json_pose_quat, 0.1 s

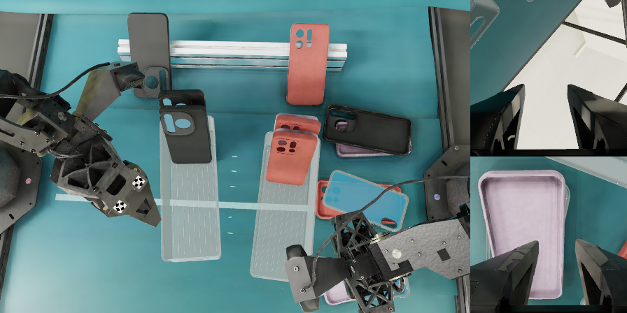R -125 -209 62, 0 -1 -100, 96 27 -1, 29. L -81 94 280, -38 -58 -72, -37 -62 69, 33. Camera -158 -31 790, 28 3 -96, 4 -100 -2
{"right": {"position": [-0.125, -0.209, 0.062], "rotation": [0.001, 0.604, 0.797, -0.004], "gripper": 0.029}, "left": {"position": [-0.081, 0.094, 0.280], "rotation": [0.355, 0.894, -0.251, -0.110], "gripper": 0.033}}

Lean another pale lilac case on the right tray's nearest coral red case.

{"right": {"position": [-0.121, -0.211, 0.051], "rotation": [0.004, 0.601, 0.799, -0.008]}, "left": {"position": [-0.081, 0.094, 0.279], "rotation": [0.353, 0.894, -0.251, -0.112], "gripper": 0.034}}
